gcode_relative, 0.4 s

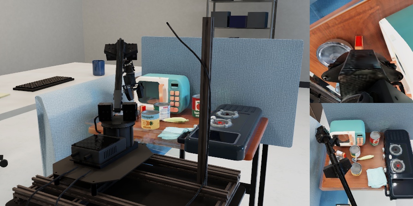R 391 183 77, -10 -31 -95, 93 -38 2, 40. Camera -730 -507 384, 85 46 -25, 47 -88 0

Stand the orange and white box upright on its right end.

G91 G1 X-1.1 Y-0.9 Z-18.9 A-0.3 B0.1 C-0.2 S41.1
